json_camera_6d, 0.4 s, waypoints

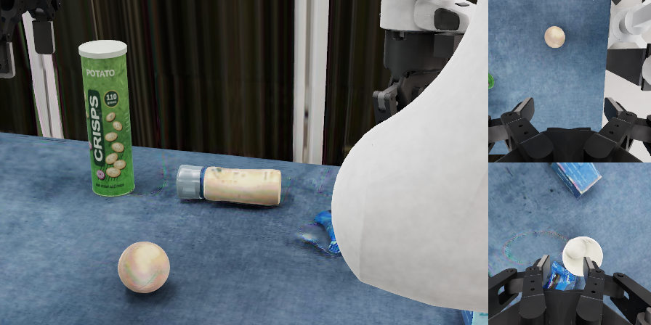R 207 -11 981, -1 97 26, -71 18 -68, 42. L -238 -113 854, 0 92 40, -23 39 -89, 85. Camera 550, 0 -91 -41
{"right": {"position": [0.207, -0.011, 0.981], "rotation": [0.701, 0.185, -0.688, -0.713, 0.175, -0.679], "gripper": 0.042}, "left": {"position": [-0.238, -0.113, 0.854], "rotation": [0.974, 0.093, -0.207, -0.227, 0.389, -0.893], "gripper": 0.085}}

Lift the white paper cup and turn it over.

{"right": {"position": [0.202, 0.023, 1.002], "rotation": [0.656, 0.186, -0.732, -0.755, 0.144, -0.640], "gripper": 0.042}, "left": {"position": [-0.238, -0.113, 0.854], "rotation": [0.974, 0.093, -0.207, -0.227, 0.389, -0.893], "gripper": 0.085}}
